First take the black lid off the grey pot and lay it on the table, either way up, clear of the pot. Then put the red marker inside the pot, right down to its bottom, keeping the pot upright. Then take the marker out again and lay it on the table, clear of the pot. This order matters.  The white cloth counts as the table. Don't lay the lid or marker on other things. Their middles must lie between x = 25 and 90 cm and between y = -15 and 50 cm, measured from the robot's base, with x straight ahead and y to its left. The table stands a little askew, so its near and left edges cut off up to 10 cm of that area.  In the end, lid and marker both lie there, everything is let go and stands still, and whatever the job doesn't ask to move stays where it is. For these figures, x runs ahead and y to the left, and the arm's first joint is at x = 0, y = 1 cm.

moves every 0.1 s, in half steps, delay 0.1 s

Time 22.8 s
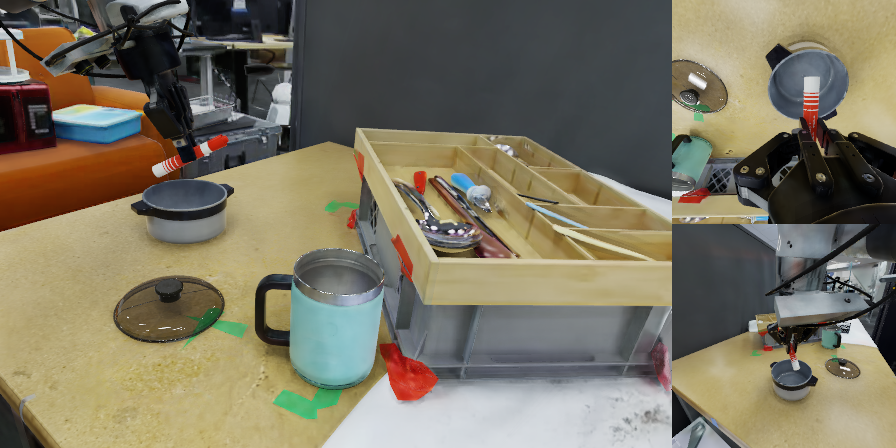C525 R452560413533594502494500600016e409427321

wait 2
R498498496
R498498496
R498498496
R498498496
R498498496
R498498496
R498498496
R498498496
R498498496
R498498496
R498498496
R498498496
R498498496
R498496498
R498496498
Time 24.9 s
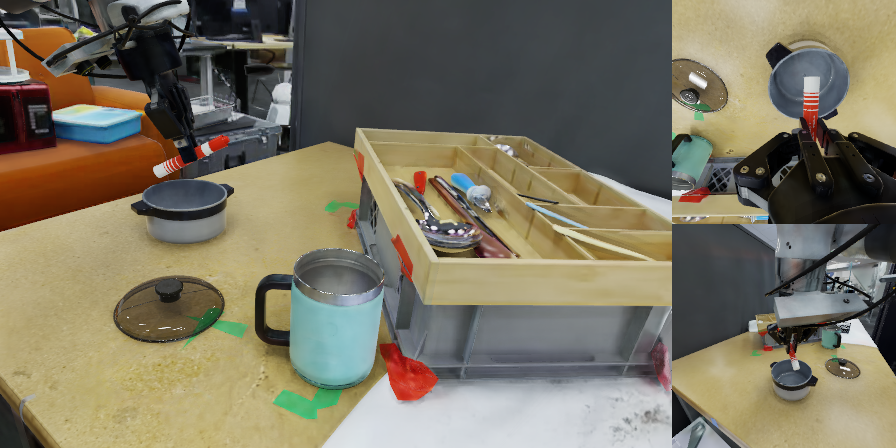C525 R452560413533594502494500600016e409427321

hold
R498518502
R498536504
R494568504
R490598508
R490604512
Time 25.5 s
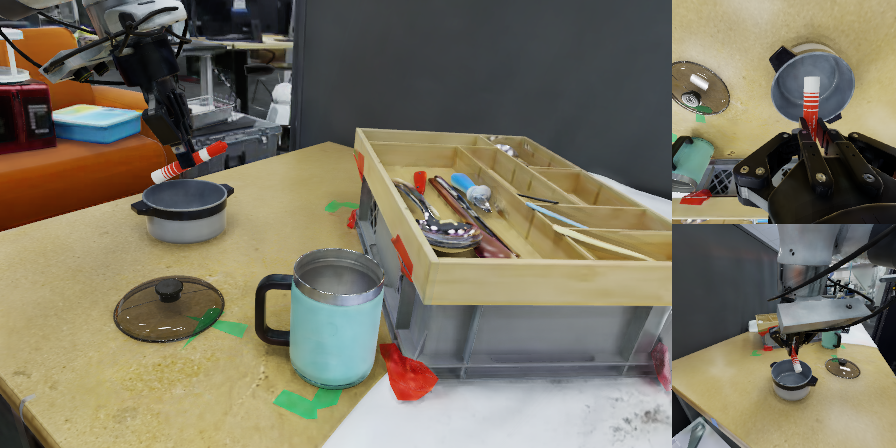C525 R450566411534594501494501600016e410429323

R492600514
R498576518
R504556524
R508538528
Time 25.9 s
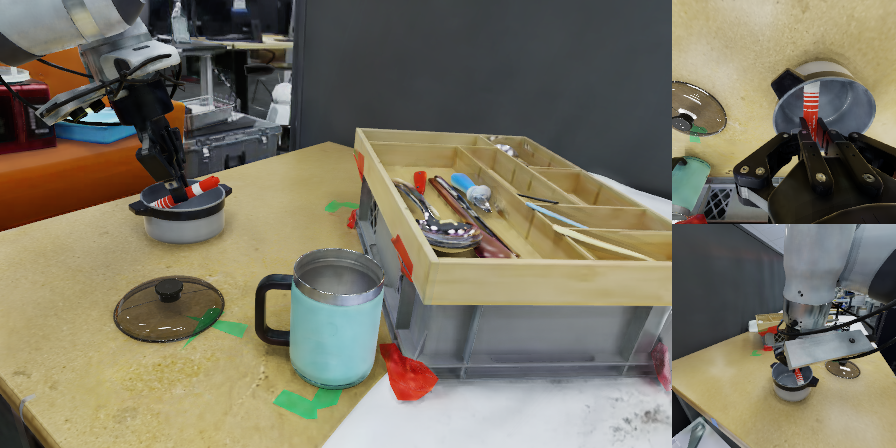C525 R449576409533594500494502600016e410433328

R508530528
R508522526
R508520524
R508518524
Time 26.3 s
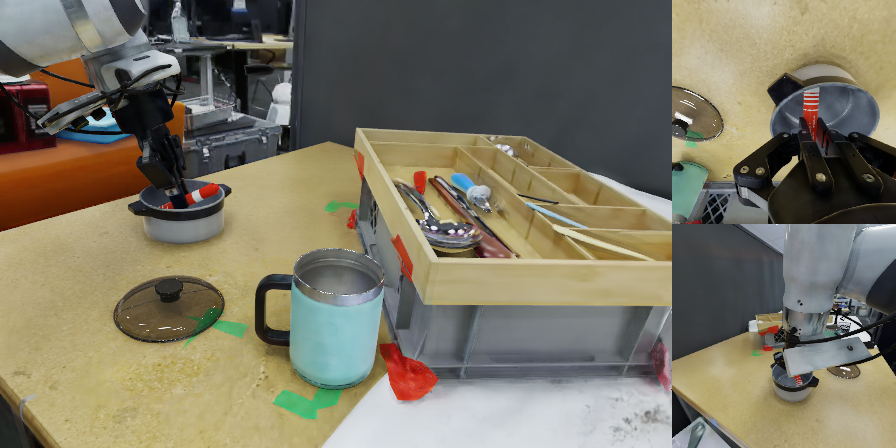C525 R448578410533594500495502600016e411435329

R510518524
R510516524504500500524
R508516522504500500524
R508516518504500500523
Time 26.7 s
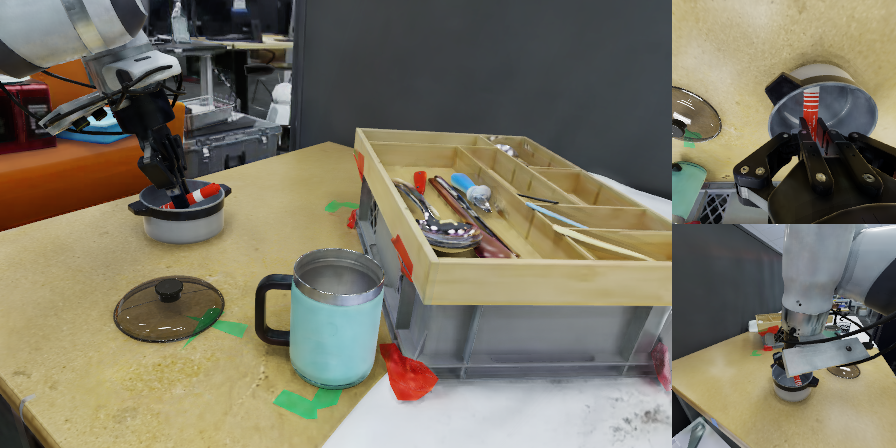C525 R449578411533594501495501600025e411435330

R504514512502500500515
R500514508500500500506
R498514504
R498508502
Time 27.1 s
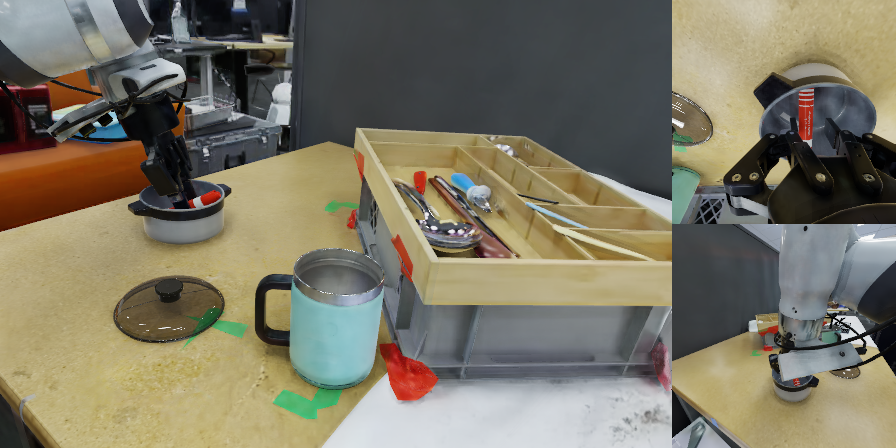C525 R449581413533594502494500600040e411438331

hold
hold
R500496496
R500494496
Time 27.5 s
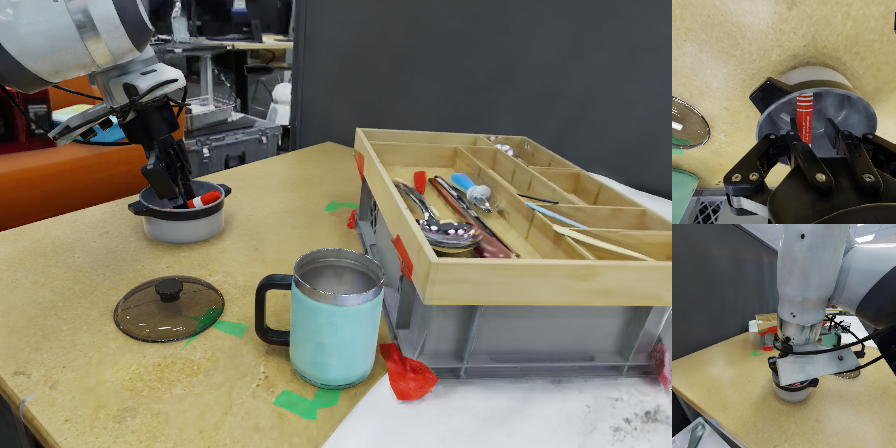C525 R450582414533594502495500600040e411438332

R498496496
R498496496
R498496496
R498496496
R498496496
R498496496
R498496496
R498496496
R498496496
R498496496
R498498494
R498498494
R498500496
hold
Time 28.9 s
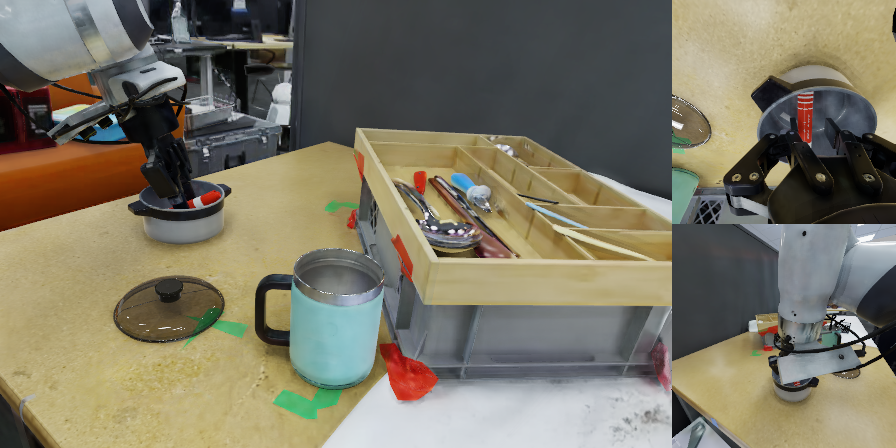C525 R449581413533594502494500600040e411438332

hold
hold
hold
R500500502500500500460
R500500502500500500460
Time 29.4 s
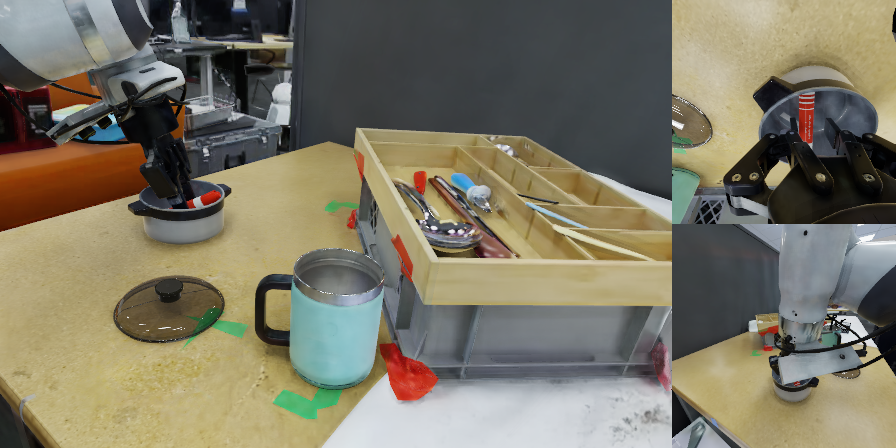C525 R449581413533594502495500600037e411438332

R500500502500500500463
R500500502500500500473
R500500502500500500482
R500500502500500500483
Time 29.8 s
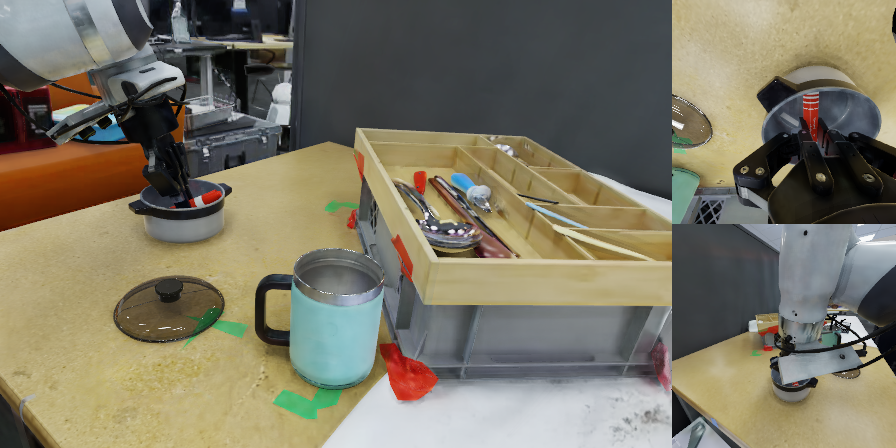C525 R449581413533594502494500600017e411437331

R500500502500500500483
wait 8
R502486502
R504470502
R508438500
R512410498
R514400490
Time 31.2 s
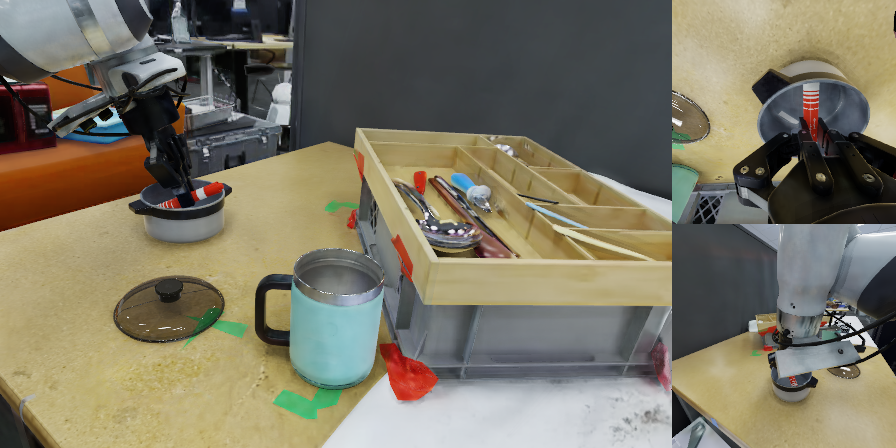C525 R451573416534594504495498600017e410434328

R512398482496498504490
R520416464494498510490
R528434448492498516490
R550458422492498522490
